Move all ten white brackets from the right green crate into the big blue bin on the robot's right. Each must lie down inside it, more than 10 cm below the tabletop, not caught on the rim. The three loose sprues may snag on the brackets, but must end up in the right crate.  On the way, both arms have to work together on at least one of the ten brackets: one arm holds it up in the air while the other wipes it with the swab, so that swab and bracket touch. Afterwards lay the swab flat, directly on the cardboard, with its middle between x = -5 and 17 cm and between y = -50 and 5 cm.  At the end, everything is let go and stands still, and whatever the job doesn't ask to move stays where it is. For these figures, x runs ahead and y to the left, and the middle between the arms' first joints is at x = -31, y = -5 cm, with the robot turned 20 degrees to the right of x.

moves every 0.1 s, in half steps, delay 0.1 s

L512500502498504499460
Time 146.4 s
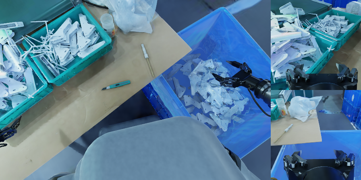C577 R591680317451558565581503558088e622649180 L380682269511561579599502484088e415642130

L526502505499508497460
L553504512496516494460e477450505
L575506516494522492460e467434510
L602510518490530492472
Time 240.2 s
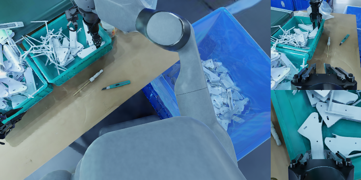C577 R457706353494599484466513593033e531610314 L401669271542564564583501444021e410572157

R502486501503498499479
R504474501506496500479
R502454501506496502490
R503442499503498503490
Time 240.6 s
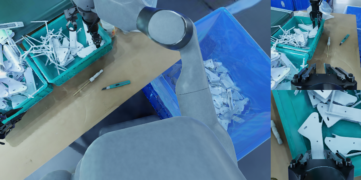C577 R457704353495599486464511593033e532608313 L401669271542564564583501444021e410572157

R500434500505498504490
R500434500505500504490
R497440501505500504490
R499446504507498505490
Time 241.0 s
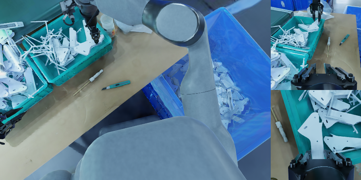C577 R458690353492599490463506593033e536599312 L401669271542564564583501444021e410572157

R499462504505500504490e508466488
R499472504e502472488
R503488503
R499496502
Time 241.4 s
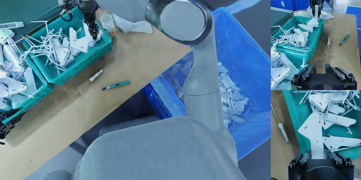C577 R458683354490599493463503593033e538594310 L401669271542564564583501444021e410572157

hold
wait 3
R511494493498504499490
R523490489496508499490
R550480484494512500490
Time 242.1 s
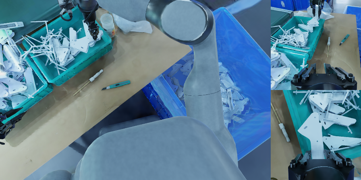C577 R459682353490599492464504593033e540592310 L401669271542564564583501444021e410572157

R572476476490516499490
R601480478490512499490e587458486
R620486476489506500490e601456478
R641496485493500502490
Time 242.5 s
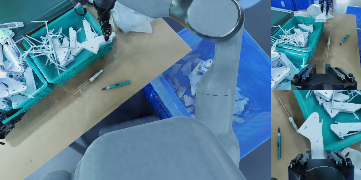C577 R472678349489599487472510596033e551587309 L401669271542564564583501444021e410572157

R644504487497494503490
R644512489497488503490
R641514492498484506490
R640518498500482506490
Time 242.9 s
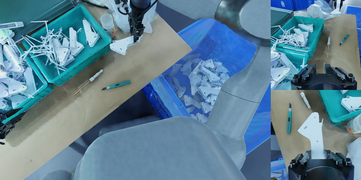C577 R502678348488598483469512594033e576584304 L401669271542564564583501444021e410572157

R642518501499480508490e599514460
R639520502499480508490
R640522504502482507490
R637528501502482507490
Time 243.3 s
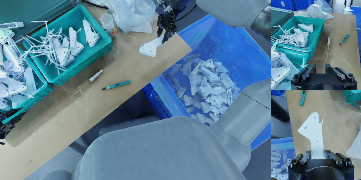C577 R532682349485597481454510588033e597587296 L401669271542564564583501444021e410572157

R637534501502482507490
R635544502502488505490
R633550502501492503490
R625564495
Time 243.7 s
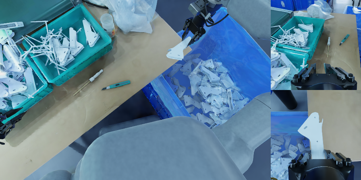C577 R565691349483597480441506581033e615596286 L401669271542564564583501444021e410572157

R619576493
R608592487501508496490
R600602486503514492490e526530481
R581616475500520489490e516532491
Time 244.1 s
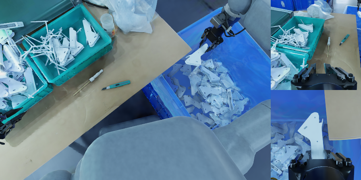C577 R589708348484597482443506582033e623605281 L401669271542564564583501444021e410572157

R569624471498526487490
R558630467498528487490
R555632468498530487490
R551626469498528487490e502552511
